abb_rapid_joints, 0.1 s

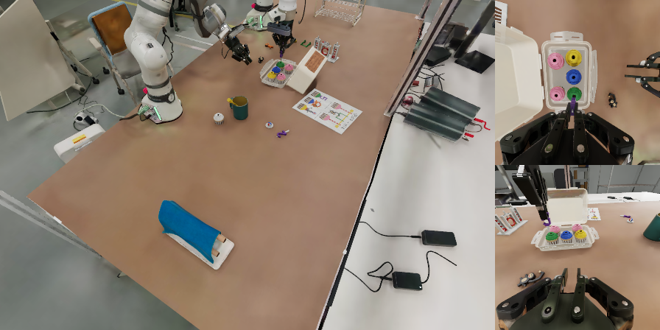R joints 66 33 26 -120 -76 109 150, 174 -2 50, 80 -7 -60, -8 -100 1, 25. L joints -36 17 -18 -121 7 134 32, 346 79 120, -5 2 -100, -100 -1 5, 10. Camera 861 -1148 858, -32 50 -81, 86 50 -3
T_ROB_R: MoveAbsJ [65.9,33.2,26.1,-119.8,-76.0,109.0,149.5], vmax, fine, tool0;
T_ROB_R: g_MoveTo 25.1;
T_ROB_L: MoveAbsJ [-36.0,17.3,-18.2,-121.1,7.0,133.9,32.3], vmax, fine, tool0;
T_ROB_L: g_MoveTo 10.3;

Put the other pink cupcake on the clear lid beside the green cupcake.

T_ROB_R: g_MoveTo 25.0;
T_ROB_L: MoveAbsJ [-36.2,18.4,-18.1,-120.9,7.4,135.1,32.0], vmax, fine, tool0;
T_ROB_L: g_MoveTo 0.0;
